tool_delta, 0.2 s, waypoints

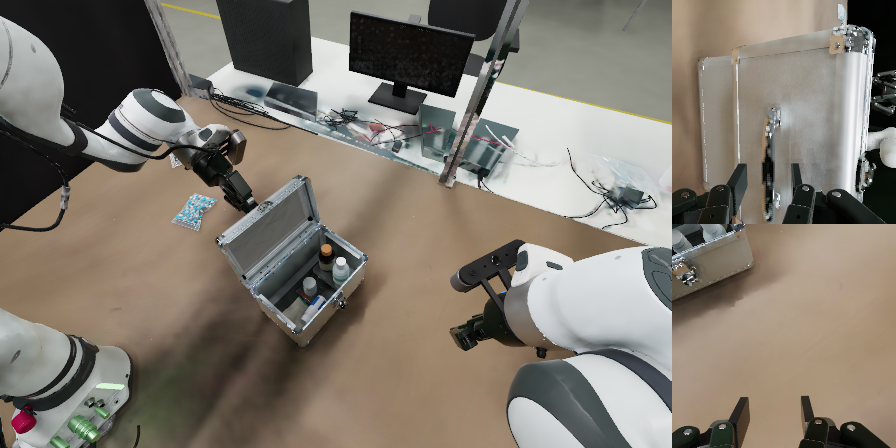R 237 559 177, -10 97 22, 90 -1 44, 46. L -191 579 452, 68 46 -57, 36 -89 -29, 40. Camera 792, 0 81 59, 100 0 0

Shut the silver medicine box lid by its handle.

R500500500 L499502505501500500501
